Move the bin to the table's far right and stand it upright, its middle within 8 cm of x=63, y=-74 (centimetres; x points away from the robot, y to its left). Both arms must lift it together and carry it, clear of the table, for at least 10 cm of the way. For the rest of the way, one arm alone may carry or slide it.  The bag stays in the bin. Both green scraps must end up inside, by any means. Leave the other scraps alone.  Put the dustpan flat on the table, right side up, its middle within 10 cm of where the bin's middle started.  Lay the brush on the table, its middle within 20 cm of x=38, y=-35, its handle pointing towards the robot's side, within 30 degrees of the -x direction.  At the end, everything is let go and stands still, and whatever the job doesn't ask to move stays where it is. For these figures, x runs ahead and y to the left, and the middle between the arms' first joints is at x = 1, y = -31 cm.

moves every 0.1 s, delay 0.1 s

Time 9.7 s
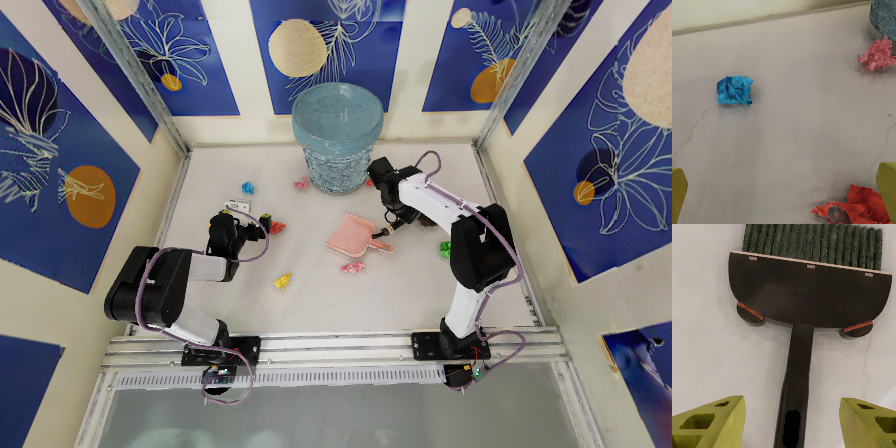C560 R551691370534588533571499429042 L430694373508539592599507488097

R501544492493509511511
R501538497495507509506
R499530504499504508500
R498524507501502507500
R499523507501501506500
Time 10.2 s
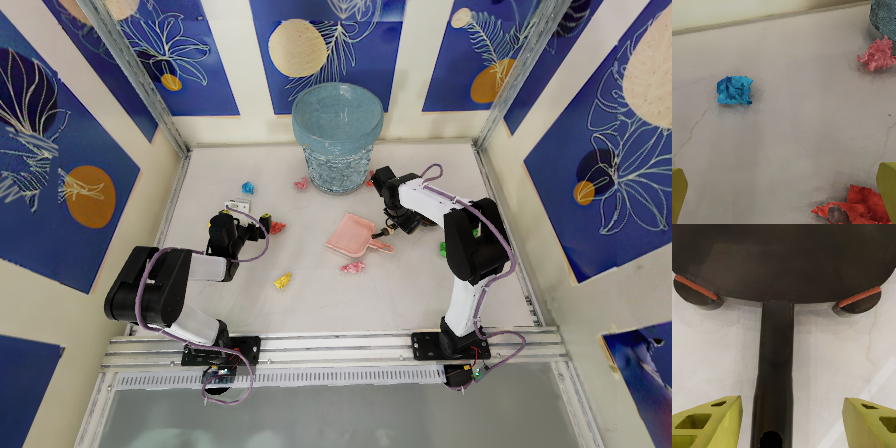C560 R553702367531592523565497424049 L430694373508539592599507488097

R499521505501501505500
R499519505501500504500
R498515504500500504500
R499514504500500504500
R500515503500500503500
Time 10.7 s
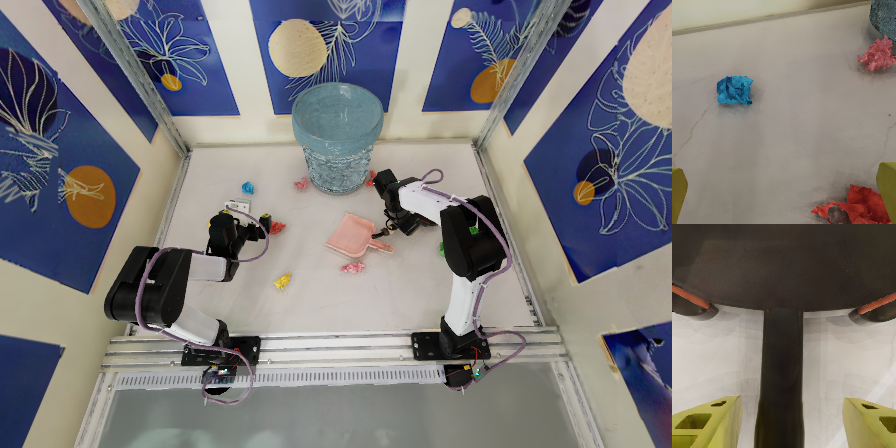C560 R553707369530593523563499423049 L430694373508539592599507488097

R500516503500499503500
R500516502500499503500
R500514502499499503460
R499510502500499503460
R499509501500499503470
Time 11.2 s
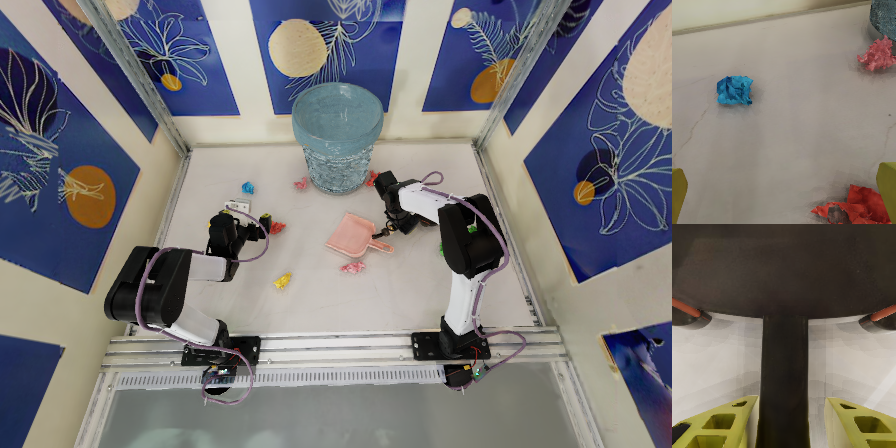C560 R554710370530593523563499422025 L430694373508539592599507488097

R499508500499499503479
R499508500499499503479
R499508499499499503479
R499508500499499503490
R499508500499499503490
R499508500499499503490
R499508500499499503490
R498508500499499503490
R499508499499499503490
R499508498499499502490
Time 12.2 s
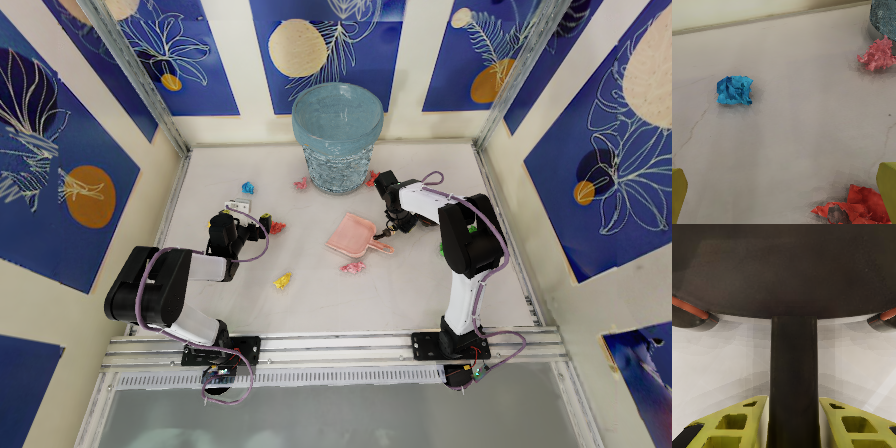C560 R554710370529593524563500422021 L430694373508539592599507488097

R498508497
R498508497
R498508497
R499493493500499500490
R499479490502499498490
R500465486503499496490
R502464488504500496490
R498454487506499495490
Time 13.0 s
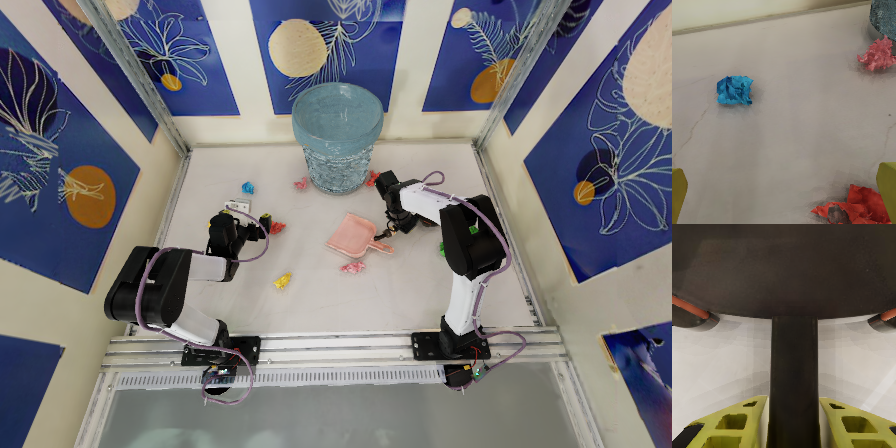C560 R554708369529593524564499423021 L430694373508539592599507488097

R495449486507498493490
R493443483508497491490
R483448483508494493490
R474455485509491495490
R468463485508489496490
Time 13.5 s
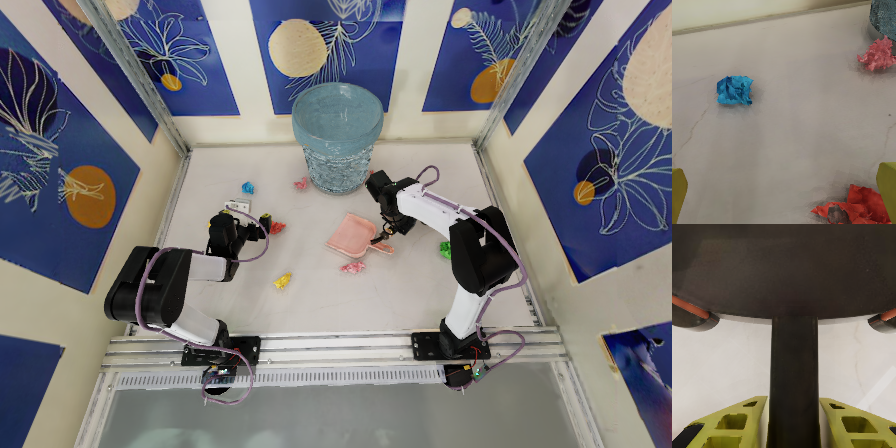C560 R548696362532590529570498428021 L430694373508539592599507488097

R478470490507493497490
R478472492507493498490
R474473492507491499490
R466473491508489499490
R470473493508490500483
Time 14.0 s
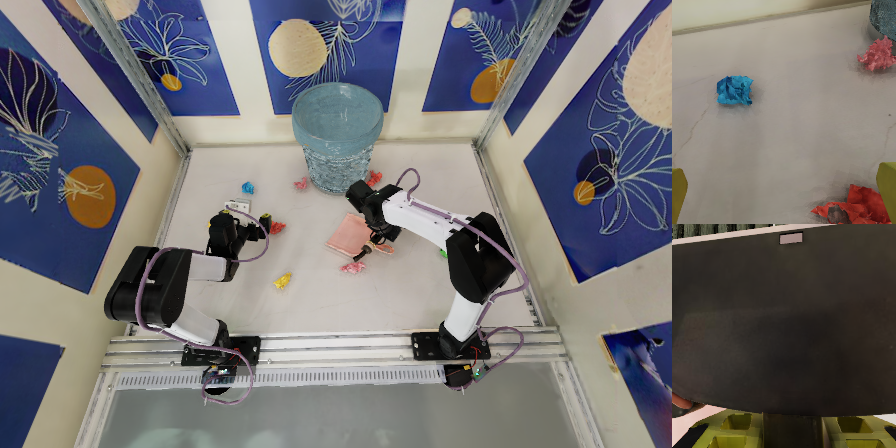C560 R536694356529590533580497440017 L430694373508539592599507488097

R471475494507491500483
R470478494506490500483
R463479493506488500490
R470482494506490499490
R470487494505489498490
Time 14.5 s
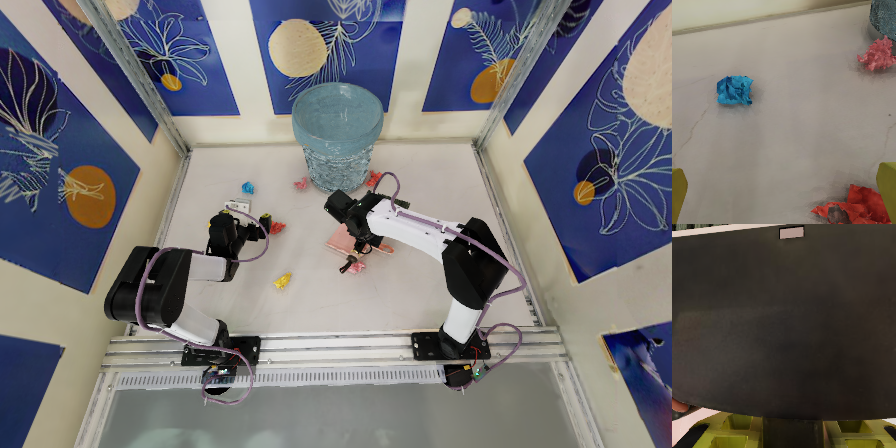C560 R524691352522589540587500451017 L430694373508539592599507488097

R469491495504489497490
R461492494504486498490
R468491496504489498490
R468491496504488499490
R464491498505488500490
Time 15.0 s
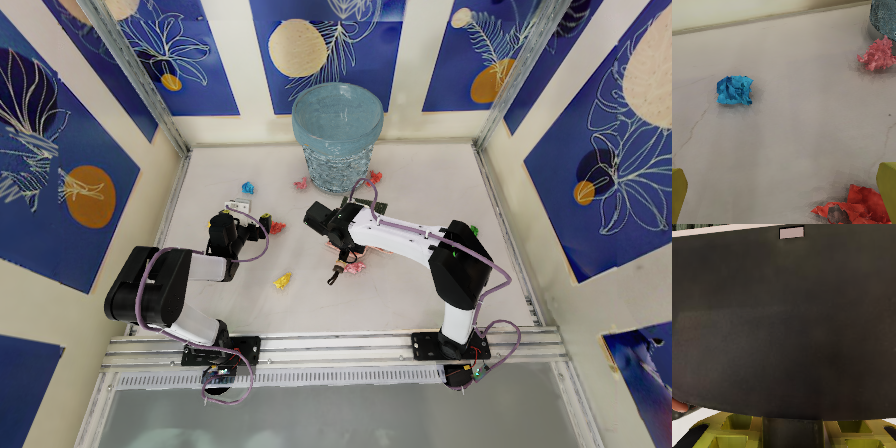C560 R509692347516589543594499467017 L430694373508539592599507488097

R456492496505485500490
R462492498505488501490
R461492499505488501490
R459492500505487502490
R451493499505485502490
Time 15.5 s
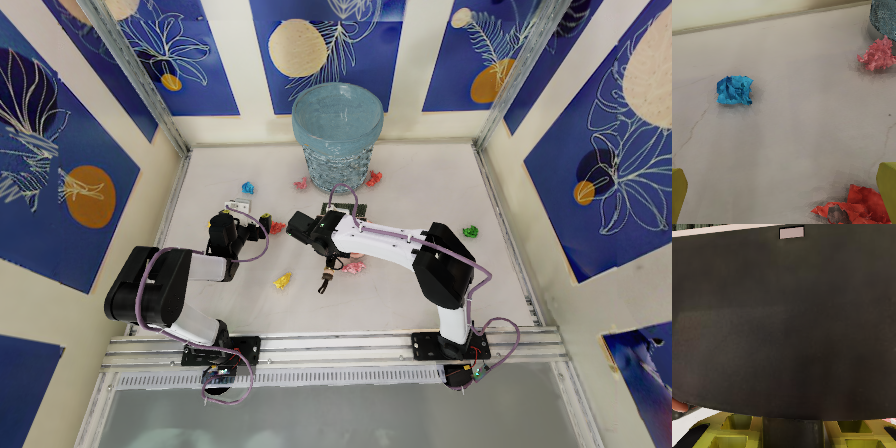C560 R498694344511589544598497482017 L430694373508539592599507488097

R460493497505488502490
R461499507504489503490
R463504517504489503490
R460507523504488504490
R468511529504491505490
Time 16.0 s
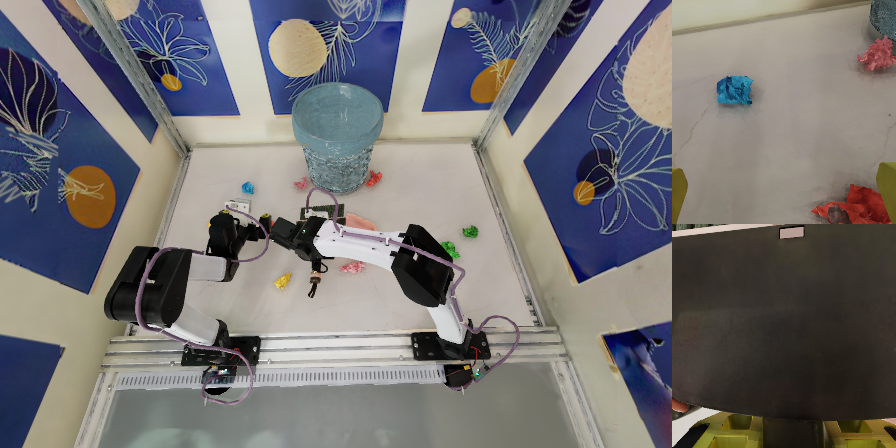C560 R485698344506589546600495497017 L430694373508539592599507488097

R479512536503495505490
R485512543504497506490
R486515535504498506490
R485518523504498506490
R482515512504497506490
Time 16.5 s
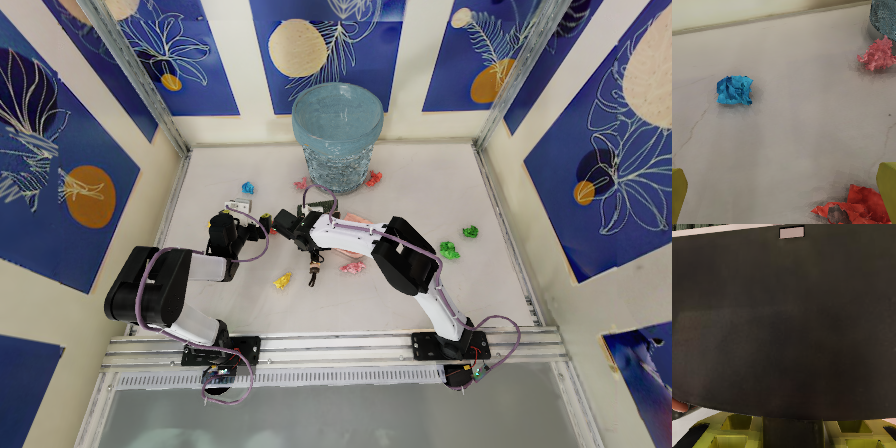C560 R483708355505589546600495501017 L430694373508539592599507488097

R484513506504497506490
R488508503503498505533
R491506501502499503533
R494506499500499502525
R495507497
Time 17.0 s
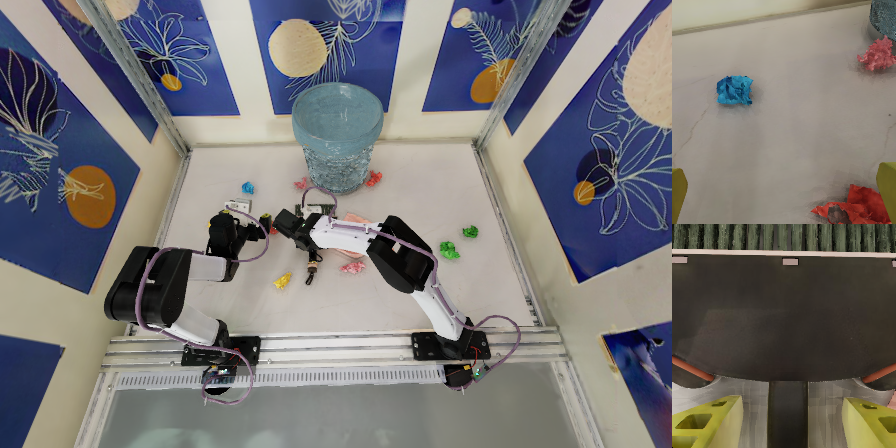C560 R480711358500587549600499501048 L430694373508539592599507488097

R495507497
R495507497
R497492496 L500494505501503499500
R499477494 L501487509501507498500
R501462493 L501481513502510498500
R499460494 L504479514503510498500
R505448495502497503505 L507475515505512498500
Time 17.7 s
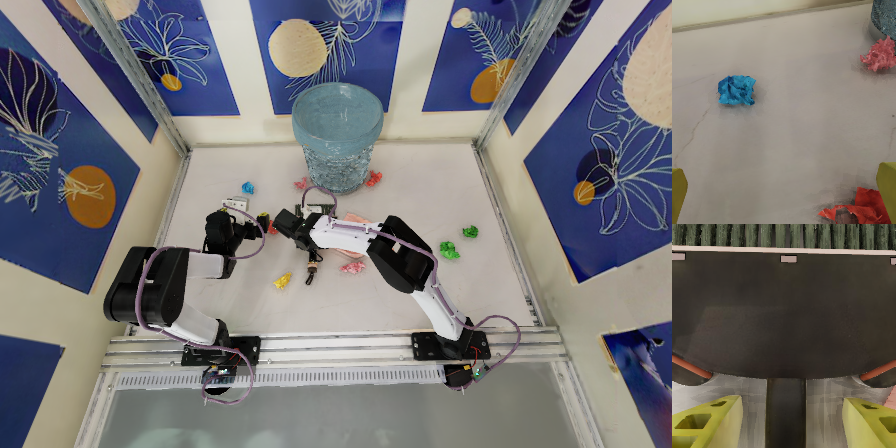C560 R481711358501588548600497502049 L428694374510540591599505486097

R509437496505495506505 L509474515505514498500
R515430497506494507500 L508470517505515497500
R513444497505495506500 L508474514505513498500
R520457500506493506500 L511477513504514498500
R532470501507490506500 L513480513503515498500
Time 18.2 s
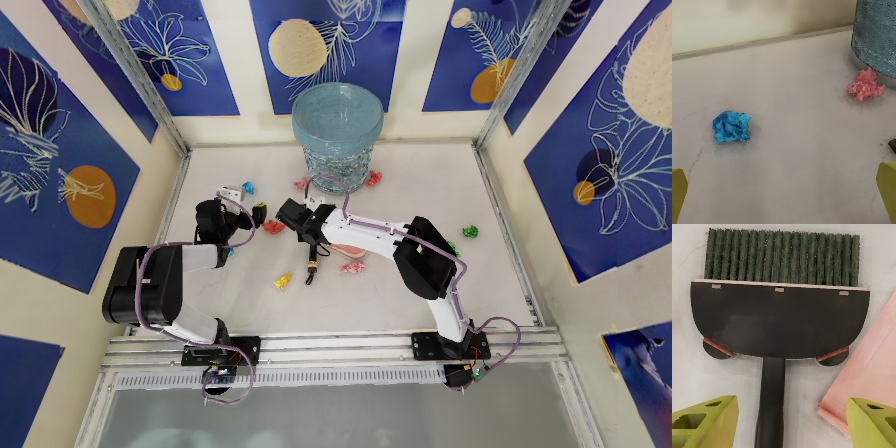C560 R483695356495586551600502506053 L429687379520536591597502477097

R538471503509488507500 L512478516504516497500
R532460511513486513500 L514481518504517497500
R523453516517484517500 L517488517503518497500
R518456516517483517500 L519491515502517497500
R517459520517482516505 L521491516502517497500
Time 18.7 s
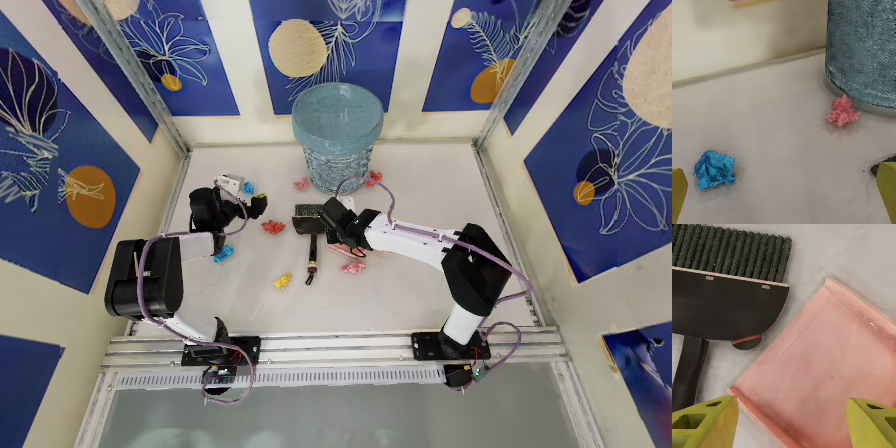C560 R503692355489584553598502517053 L432681385534531589593500464097

R516461524518481516505 L523491517503518497500
R513462523517482515500 L522492516503516497500
R512462525518481515506 L524494515503517497500
R510460528519479516506 L526494516504517497500
R509462527519480516500 L525493516505517497500
